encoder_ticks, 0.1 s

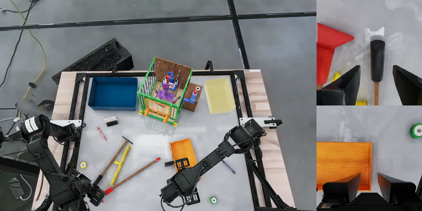R joints 35 129 106 -74 -2 21, -230 -129 40, 4 -17 -98, -97 -22 0, 34. L joints -65 100 67 -62 -9 59, -242 312 53, 16 -11 -98, 56 83 -1, 37. Camera -277 -1 1026, 40 1 -92, -1 -100 -1
2446,3516,3250,1206,2030,2289,34,1312,3191,2805,1348,1943,2715,37

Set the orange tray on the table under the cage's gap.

2445,3515,3210,1247,2030,2286,29,1312,3191,2805,1348,1943,2715,38
